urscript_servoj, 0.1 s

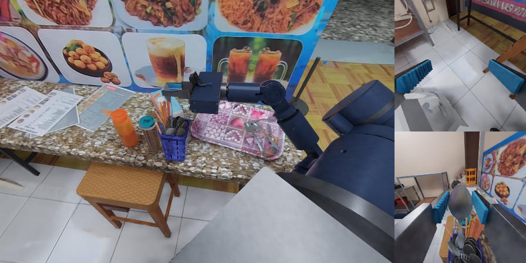R joints 108 -72 89 110 -118 49 -25, 538 -302 329, 78 62 -7, 61 -79 -10, 36. L joints -81 -95 98 -77 28 22 -25, 580 421 -158, 75 1 -66, -1 -100 -3, 91. Torso joints 557. Base. Head -42 50. Camera 133 -55 682, 48 -43 -76, -67 -74 -1
servoj([1.8884, -1.2619, 1.5475, 1.9212, -2.0599, 0.8507, -0.4444]) # right
rq_move(155) # right
servoj([-1.4202, -1.6601, 1.7169, -1.3363, 0.4866, 0.3877, -0.4316]) # left
rq_move(2) # left
set_torso([0.557])
set_base([0.000, 0.000, 0.0000])
set_head([-0.7341, 0.8726])

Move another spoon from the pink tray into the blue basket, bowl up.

servoj([1.8657, -1.2728, 1.5484, 1.9122, -2.0493, 0.8353, -0.4793]) # right
rq_move(255) # right
set_base([0.000, 0.000, -0.0002])
